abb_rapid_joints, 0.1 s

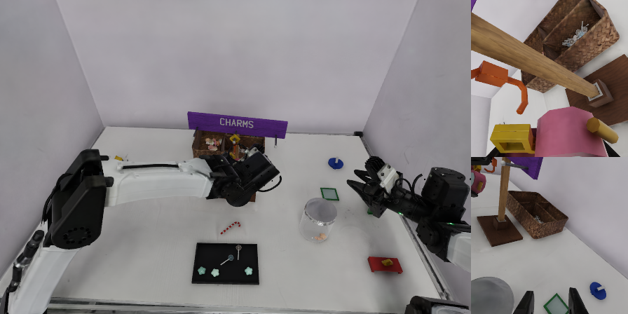R joints -6 56 21 18 -43 -33, 306 -316 205, 77 61 -21, 64 -68 35, 27. L joints -62 128 108 -38 -57 -3, 372 8 169, 88 15 -46, -25 -68 -69, 67. Camera -163 -11 691, 75 0 -67, 2 -100 2
T_ROB_R: MoveAbsJ [-5.9,55.8,21.1,17.9,-43.3,-33.2], vmax, fine, tool0;
T_ROB_R: g_MoveTo 27.1;
T_ROB_L: MoveAbsJ [-61.8,128.2,107.6,-38.4,-57.3,-3.4], vmax, fine, tool0;
T_ROB_L: g_MoveTo 66.6;

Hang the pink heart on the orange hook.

T_ROB_R: g_MoveTo 26.7;
T_ROB_L: MoveAbsJ [-61.8,129.1,109.5,-38.2,-57.2,-2.2], vmax, fine, tool0;
T_ROB_L: g_MoveTo 62.9;
